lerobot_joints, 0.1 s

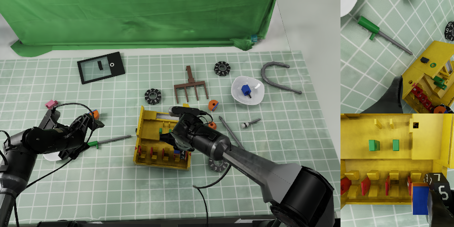R joints 49 100 -75 -9 63 61, 254 -45 117, 17 -1 -98, -10 -99 -1, 16. L joints 2 65 -46 -26 52 -33, 265 231 170, 43 -31 -85, 63 -58 53, 76. Camera -1 -1 860, 44 0 -90, 0 -100 0
{"right_j1.pos": 48.6, "right_j2.pos": 100.0, "right_j3.pos": -75.0, "right_j4.pos": -9.3, "right_j5.pos": 62.8, "right_j6.pos": 61.2, "right_grip.pos": 16, "left_j1.pos": 2.2, "left_j2.pos": 65.3, "left_j3.pos": -45.6, "left_j4.pos": -25.9, "left_j5.pos": 51.7, "left_j6.pos": -33.4, "left_grip.pos": 77}

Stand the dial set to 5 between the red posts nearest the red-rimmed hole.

{"right_j1.pos": 48.6, "right_j2.pos": 100.0, "right_j3.pos": -75.0, "right_j4.pos": -9.3, "right_j5.pos": 62.8, "right_j6.pos": 61.2, "right_grip.pos": 0, "left_j1.pos": 2.7, "left_j2.pos": 62.7, "left_j3.pos": -44.7, "left_j4.pos": -19.1, "left_j5.pos": 47.9, "left_j6.pos": -25.6, "left_grip.pos": 78}
